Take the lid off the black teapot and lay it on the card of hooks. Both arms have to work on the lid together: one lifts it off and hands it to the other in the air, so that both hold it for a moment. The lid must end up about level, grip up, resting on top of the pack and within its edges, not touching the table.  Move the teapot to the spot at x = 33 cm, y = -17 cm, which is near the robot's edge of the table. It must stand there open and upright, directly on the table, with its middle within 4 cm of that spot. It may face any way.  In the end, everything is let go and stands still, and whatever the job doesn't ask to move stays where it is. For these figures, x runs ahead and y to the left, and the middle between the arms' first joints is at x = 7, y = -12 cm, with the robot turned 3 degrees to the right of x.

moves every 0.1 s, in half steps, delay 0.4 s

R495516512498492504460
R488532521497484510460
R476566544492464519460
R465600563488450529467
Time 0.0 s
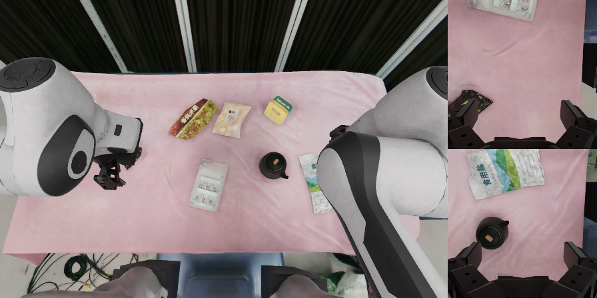C569 R564641291497600500494500400085e558558173 L439646293501600495495495400085e433557179

R457634583483436537481
R454652597479430538493
R454656607477426538500
R455656613477426536500
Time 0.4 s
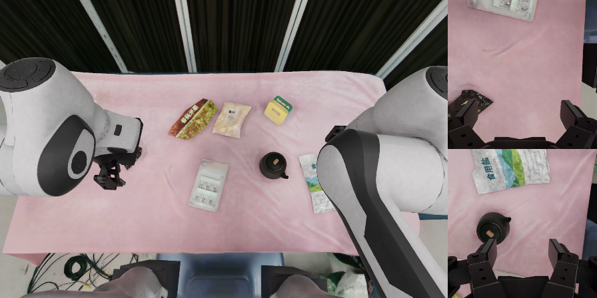C569 R561645295492600500507501400044e560556180 L439646293501600495495495400085e433557179

R462642607479434532500
R468628598482440529500
R476596574486454521500
R480568555487464517500
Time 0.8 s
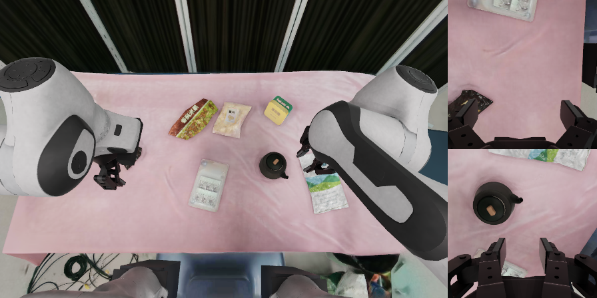C569 R554665305474596486542499409036e563551207 L439646293501600495495495400085e433557179

R485534533491478513500
R489510517493488510500
R491498507495494508500
R492496499497496508500
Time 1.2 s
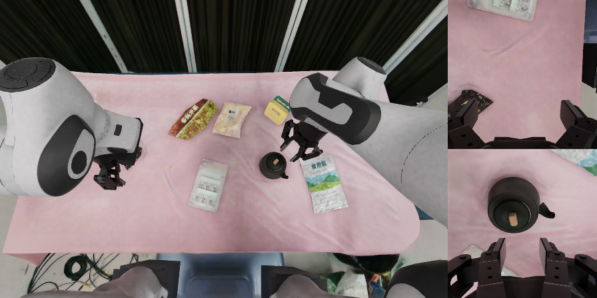C569 R551682317469591473564499423036e560554235 L439646293501600495495495400085e433557179

R492498497498496506500
R492500495498498506500
R494500498
R498502500
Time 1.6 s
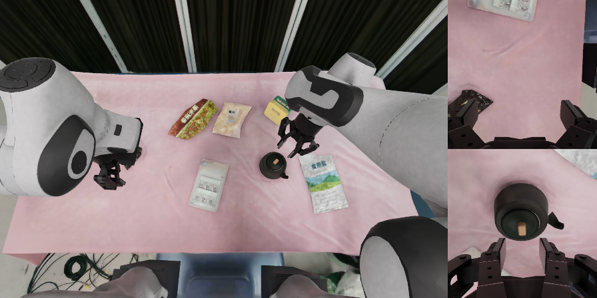C569 R550684320469590470567499426036e559557241 L439646293501600495495495400085e433557179

hold
R502504502
R502504502
R500504502
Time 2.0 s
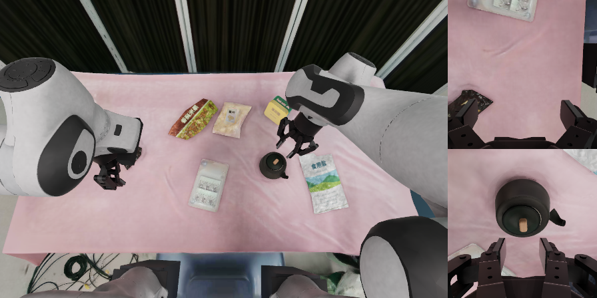C569 R549683319467589470568500427036e559557241 L439646293501600495495495400085e433557179

R500504502
hold
hold
hold
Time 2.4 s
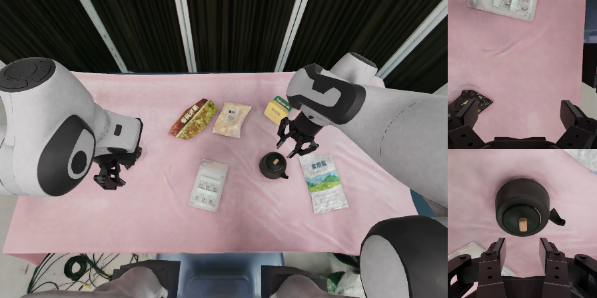C569 R549683319467589469568500427036e559557242 L439646293501600495495495400085e433557179

hold
hold
R496512494500498500500
R491526489500494500500
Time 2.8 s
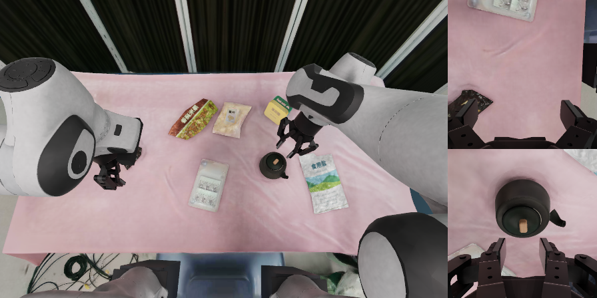C569 R549684320467589469568500427036e558557243 L439646293501600495495495400085e433557179

R485548481500490500500
R480566474500488500500
R480570474502490498500
R482566477502492498500
R485552481504494498500
R489538485504494498500
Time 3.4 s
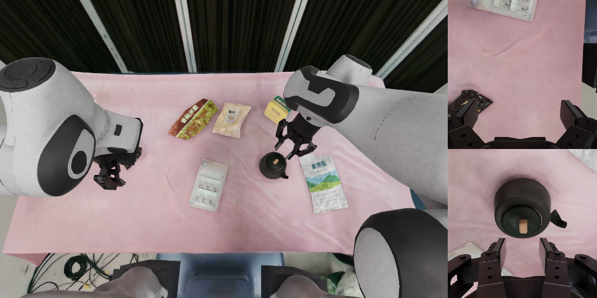C569 R548687318467588467571500429036e558558244 L439646293501600495495495400085e433557179

R493522489506496498500
R495512492
R496508494
R496506494
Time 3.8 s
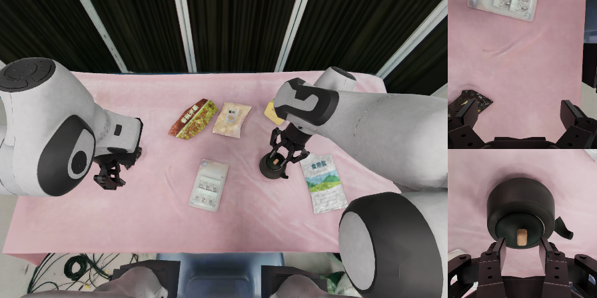C569 R546696315469588464574498433036e556560248 L439646293501600495495495400085e433557179

R496506494
R497504492
R499498492
R501496492
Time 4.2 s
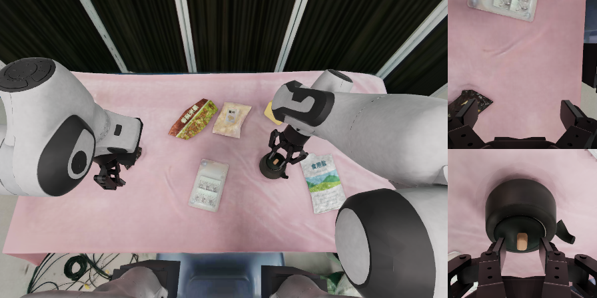C569 R545697315470589465574499433036e556561249 L439646293501600495495495400085e433557179

R501496492500502500464
R501496492500502502464
R501496492500502500465
R500502494498500500479
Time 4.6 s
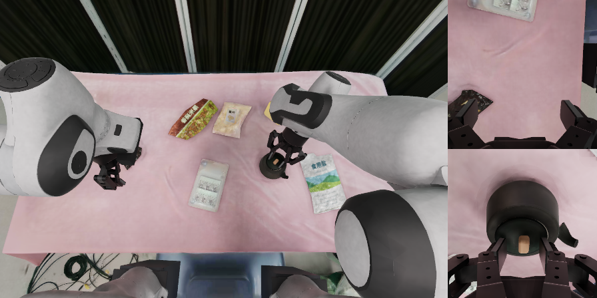C569 R545698315470589466575499433036e556560249 L439646293501600495495495400085e433557179

R500502496498500500490
R500502498498500500490
R500502498498500500490
hold
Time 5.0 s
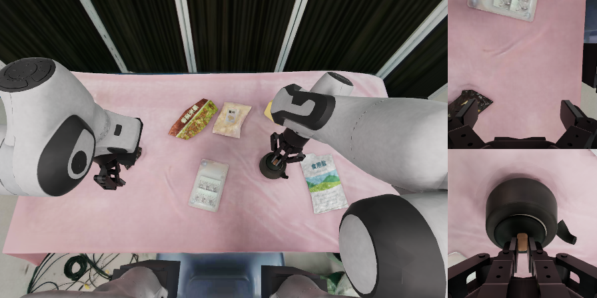C569 R545697315470589467574500433010e556560248 L439646293501600495495495400085e433557179

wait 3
R500484498 L516510505501498492500
R500464498 L531518510501496484500
R500436498 L565540521502492468500
R500408498 L594562529502490454500
R468398496498516498490 L616584535502490444500
R438400493498532496490 L625596540501490438500
R395426486498552496490 L627600540501490436500
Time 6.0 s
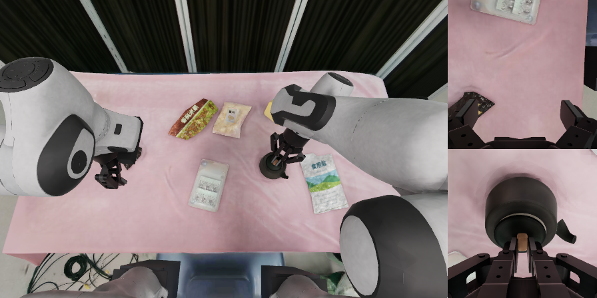C569 R545696314469589467574501433010e556559246 L442646295506600497497498400085e432557180

R355452477498566498490 L627600542501490438500
R337476475498574498490 L631602542501490440500
R331488475498578496490 L635602545500490444500
R353490479498570498490 L626596536499492462500
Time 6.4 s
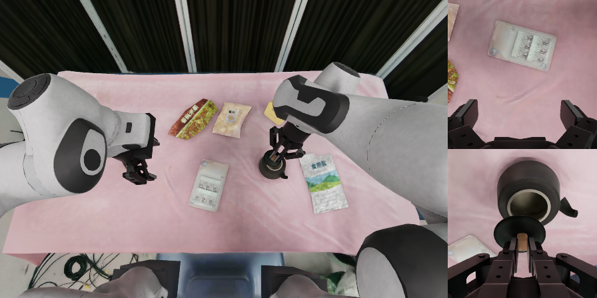C569 R538684315465589471566501424010e557555238 L460656301536593503503501400085e429554189

R373486484498564498490 L614590533498496478500
R408482491500548500490 L588566531499498492500
R436480497500538500490 L568546529
R464480503500524500490 L538530525
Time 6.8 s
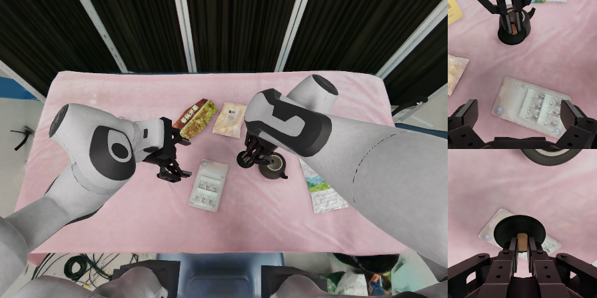C569 R512683311457589485534500406010e554553230 L481668305564577507510501400085e427551207

R481482507500516502490 L521518518
R489482507500510502490 L509512513
R491482507500506502490 L503510508
R491482507 L504512506
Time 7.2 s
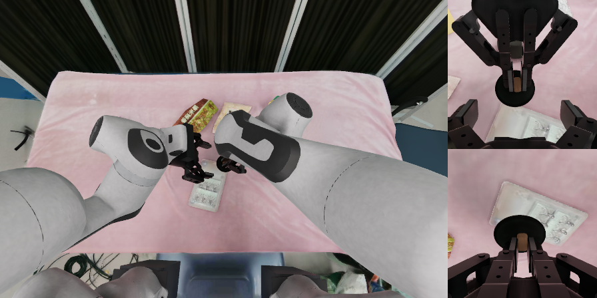C569 R501683309456590493514499401010e552552226 L493676308566574506511499401085e433550220

R491482507 L504512506
R491482507 L504512504
R492486505 L504510504
R494492504 L504508504
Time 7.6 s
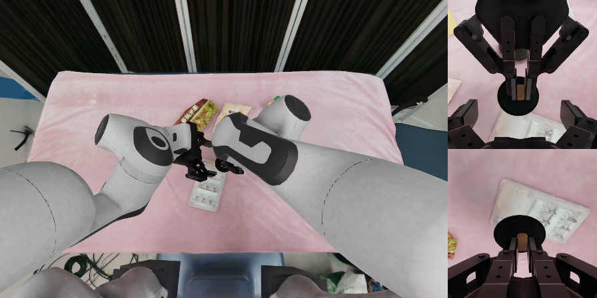C569 R501683309456590494512499401010e552552226 L493676309567574507511499401085e434550222

R496498502 L502504504
hold
hold
hold
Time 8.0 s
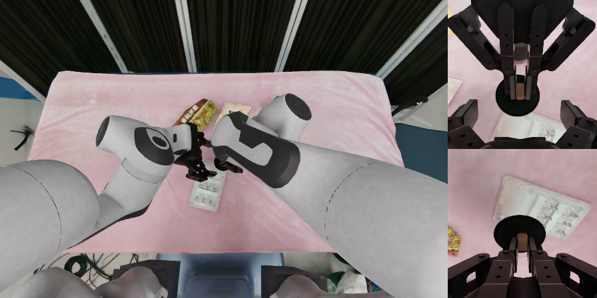C569 R499680310455589495510500401010e553552225 L494678309566574507511500401085e435550223

L500496498
L498496498
L498496498
L498496498
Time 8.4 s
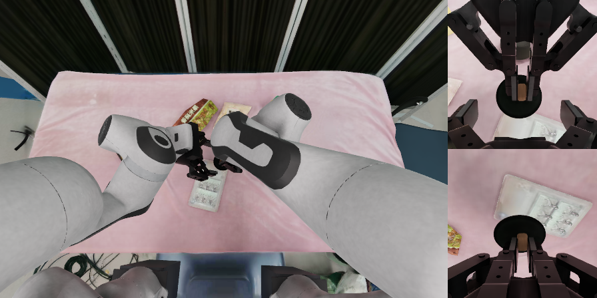C569 R499680310455589495510500401010e553552224 L494678310566575507511500401085e435550224

L498496498
L498496498
L498496498
R500502504 L500496498
R500504504
R502504502
R502504502
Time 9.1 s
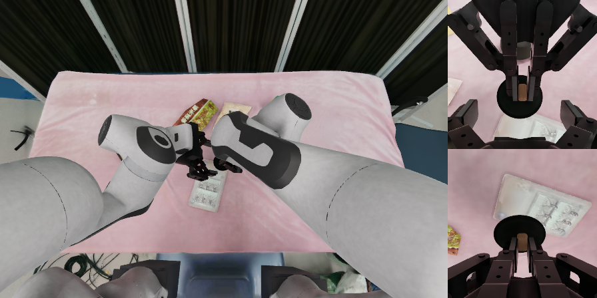C569 R499680310455589495510500401010e553552225 L494678310566575507511500401085e435550224

hold
hold
hold
hold
hold
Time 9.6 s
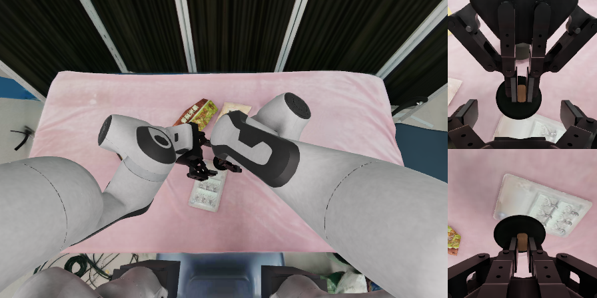C569 R499681310455589495510499401010e552552225 L494678310566574507511500401085e435550223

hold
L498502496
L498502496
L510516499
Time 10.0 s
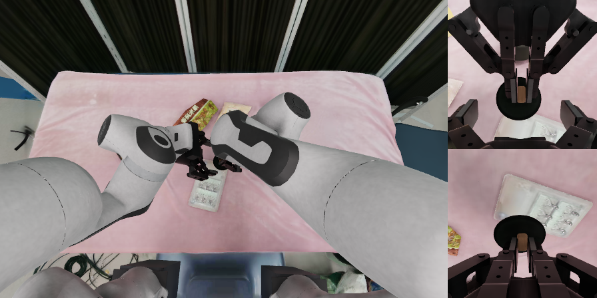C569 R499681310455589495510499401010e552552225 L494677310567574507511500401085e435550223

L522532500500500502500
L534546503
L540560507502504506500
L535564511501504508500
L533560517501504508500
L524546522501502508500
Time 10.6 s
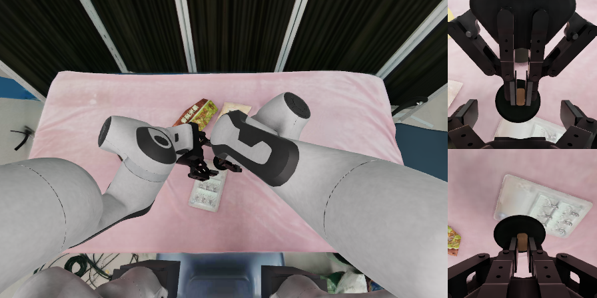C569 R499681310455589495511499401010e552552225 L496678309568573508512500401085e437551225

L516534523500502506500
L512524521
L511520519
L509518517
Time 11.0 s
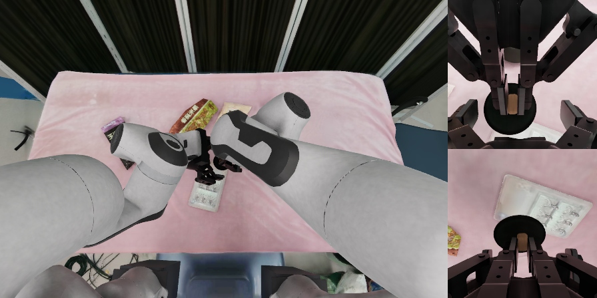C569 R499681310455589495511499401010e552552225 L499683308566575508511501401085e439551228

L509518517
L507518515
L505516512
L503510508502502502460
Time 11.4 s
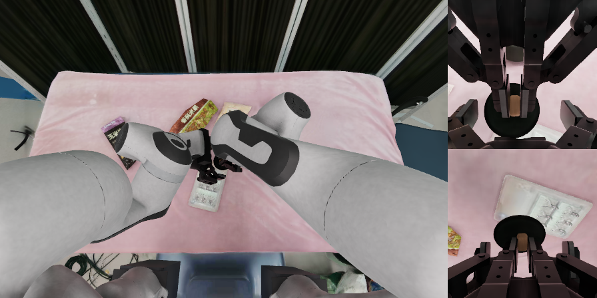C569 R499681310455589495510499401010e552552225 L500684309566575508511501401085e442552230

L500504504502500500460
L498498500502500498460
L496494498500500498460
L496492498500500498460
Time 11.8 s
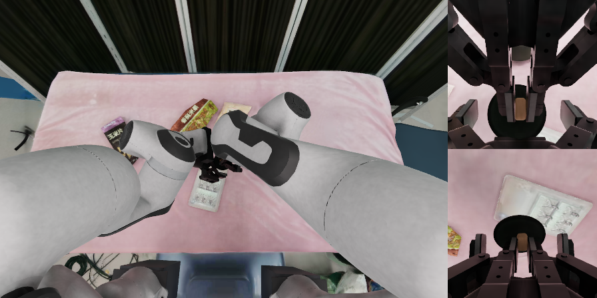C569 R499681310455589495511499401010e552552225 L501687311565576507510500401084e443552232

L494492498500500498460
L494492498500500498460
L494492498
L494492498
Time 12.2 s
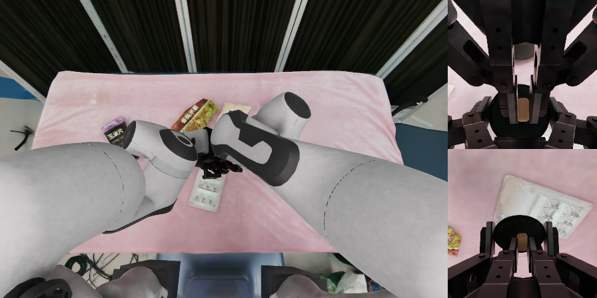C569 R500681310455589495511499401010e552552225 L502687311564576507510501401056e444553233

L496492498
L496492498
L496494496
L496494496
R500500496 L496496496
R502502496 L498496496
R502502496 L498496496
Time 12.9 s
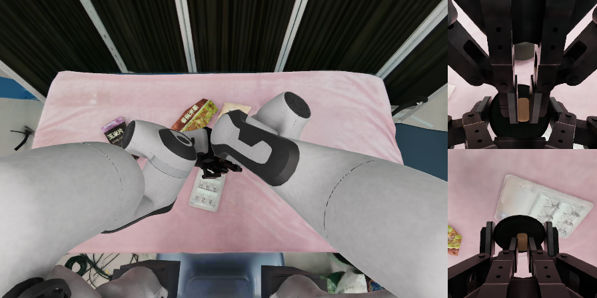C569 R499681310455589495511500401010e552552225 L501687311565576508510501401056e444553233

R502502496 L498496496
R502502498 L500496496
R504504498 L500498498
R504504498
R504504498
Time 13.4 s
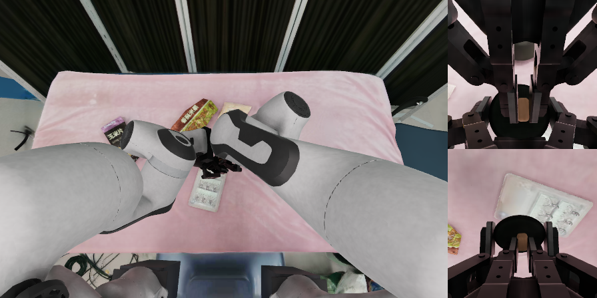C569 R499680310455589495511499401010e552552225 L501687311565576508510501401056e444553233

R504504498
R504504498500502500514
R506504498500502500511
R506504498500502500511
R506504502
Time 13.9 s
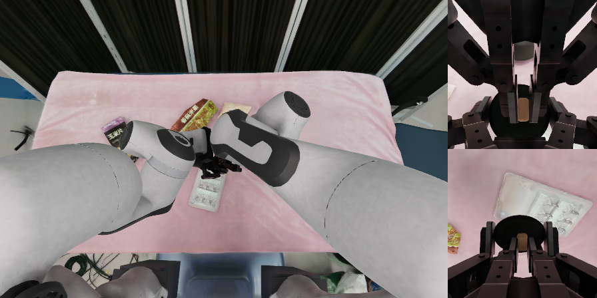C569 R499680310455589494511499401010e553552225 L501687311565575508511501401056e443553233

R518488503
R532474504
R571460514504494500500
R603448518506486500500
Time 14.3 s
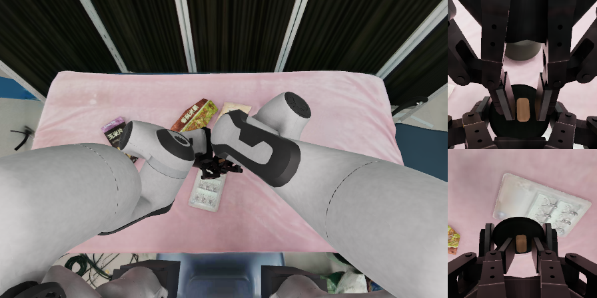C569 R499680310455589494511499401021e553552225 L501686311565575507510501401056e443553232

R628476528514468503500 L491516487
R640510535522454504500 L482528477
R641544539526444504500 L462552453
R639568543524438502500 L445570436498500498490
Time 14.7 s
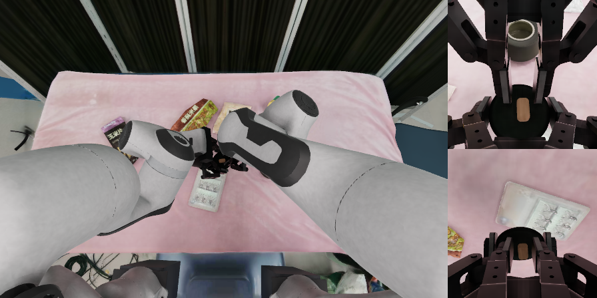C569 R507678311456589495512500401021e555551224 L501686311566575508510501401056e443552232

R621574546520442502525 L441576431
R604572550516446499525 L441574431
R572556552512458499524 L456562450
R548540548508466501512 L470550468
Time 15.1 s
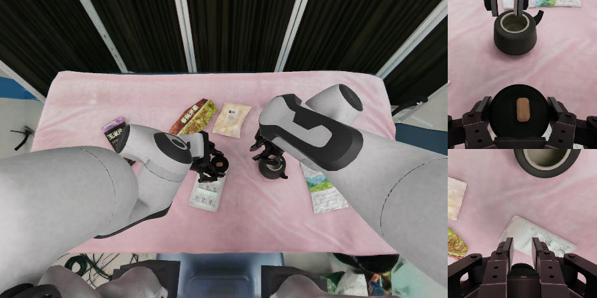C569 R530680315454589497533514407021e559552225 L497690306565576507509501400056e442552232

R521522540504476500500 L487536487
R505510533502484500500 L496528500
R498502528500490500500 L501524508
R496498524500492500500 L501522510
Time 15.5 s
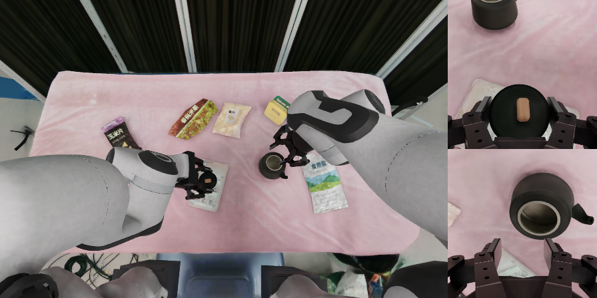C569 R545690319455589495552522417046e560554234 L488698296566575506508500400056e441552232

R494498522498492500500 L501522510
R494498520498492500500 L501522510
R496500520 L501522508
R499504514 L501518510
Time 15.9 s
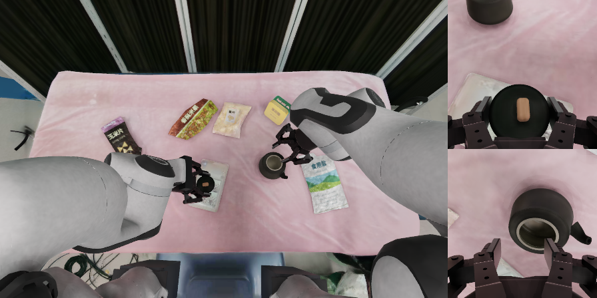C569 R547691320455589495555523419046e559555238 L488698294566575506508500400056e442552233

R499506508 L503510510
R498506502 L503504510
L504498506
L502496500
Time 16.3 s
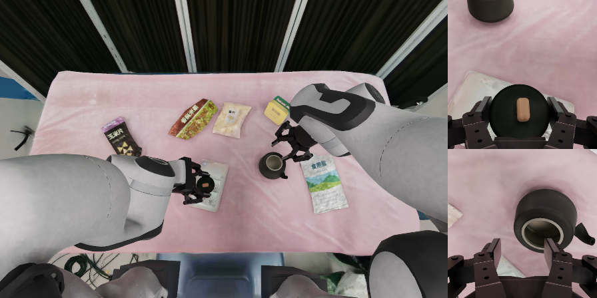C569 R546690322455589493557523421046e559556239 L487701294566575507510500400056e443553235

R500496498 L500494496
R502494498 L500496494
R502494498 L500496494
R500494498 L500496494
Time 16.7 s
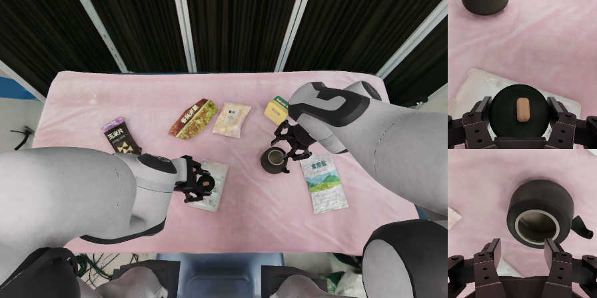C569 R546691323455589492558522421046e559556241 L488702296566575507510500401056e444554237

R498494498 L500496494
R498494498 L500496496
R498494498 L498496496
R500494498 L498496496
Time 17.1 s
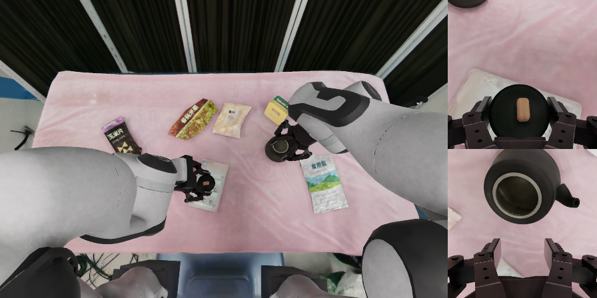C569 R546691323456589492558522421046e559556241 L488702296566575507510500401056e444554237

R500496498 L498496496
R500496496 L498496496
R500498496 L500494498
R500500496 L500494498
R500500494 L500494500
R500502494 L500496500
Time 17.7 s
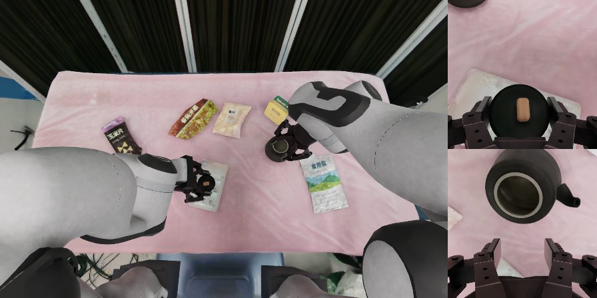C569 R546691323455589492558522421046e559556240 L488702296566575507510500400056e444554237

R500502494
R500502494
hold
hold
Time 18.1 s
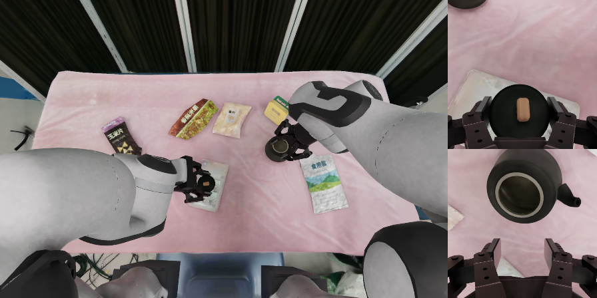C569 R546691323455589492558522421046e559556240 L488701296566575507510500401056e444554236

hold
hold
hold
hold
